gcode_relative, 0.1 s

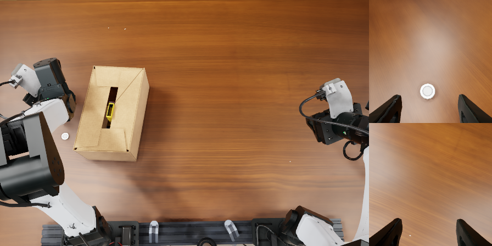R 269 -307 178, 46 18 -87, 35 -94 -1, 49. L 404 458 69, 40 70 -59, 87 -49 1, 51. Camera 32 32 908, 30 -1 -95, -2 -100 0

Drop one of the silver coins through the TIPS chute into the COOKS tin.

T1 G91 G1 X0.0 Y0.0 Z0.0 A0.0 B0.0 C0.0 S49.9
T2 G91 G1 X0.4 Y0.1 Z0.4 A0.0 B0.0 C0.0 S51.8
